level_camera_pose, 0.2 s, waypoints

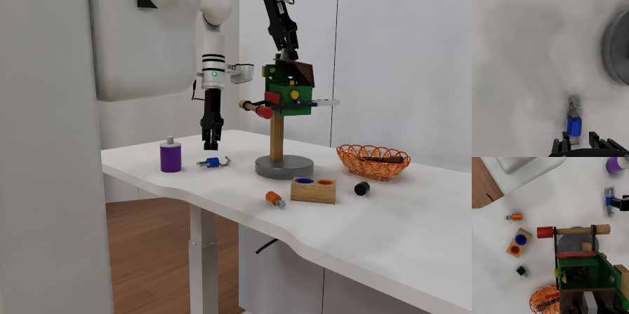R 115 4 950, 32 94 13, -33 -2 94, 26. L -62 224 1051, -4 98 -21, 45 -17 -88, 34. Camera 282, 0 24 97, 100 0 0
R529501488532594513467498594026 L484556513496598479545483412034

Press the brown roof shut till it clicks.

R525506486534593514466498594025 L484556513495598478545483412033
